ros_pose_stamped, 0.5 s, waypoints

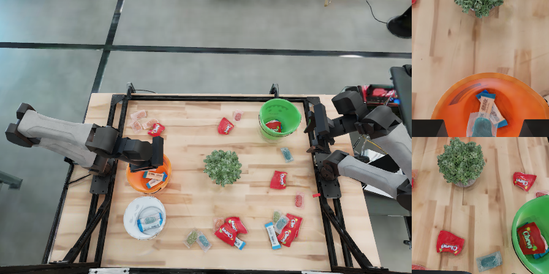R 65 -330 208, 2 67 -74, 100 -2 1, 74. L -18 253 155, 7 -44 -90, -100 -7 -5, 23. Camera -305 24 1045, 41 1 -91, 2 -100 -1
right_pose: {position: {x: 0.0648, y: -0.3300, z: 0.2075}, orientation: {x: -0.664, y: -0.654, z: -0.260, w: 0.251}}
right_gripper: {position: 0.0737}
left_pose: {position: {x: -0.0181, y: 0.2532, z: 0.1550}, orientation: {x: 0.708, y: -0.669, z: 0.180, w: 0.137}}
left_gripper: {position: 0.0232}

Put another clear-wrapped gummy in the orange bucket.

right_pose: {position: {x: 0.0653, y: -0.3302, z: 0.2077}, orientation: {x: -0.663, y: -0.656, z: -0.261, w: 0.248}}
left_pose: {position: {x: -0.0232, y: 0.2590, z: 0.0770}, orientation: {x: 0.757, y: -0.613, z: 0.184, w: 0.131}}
left_gripper: {position: 0.0186}
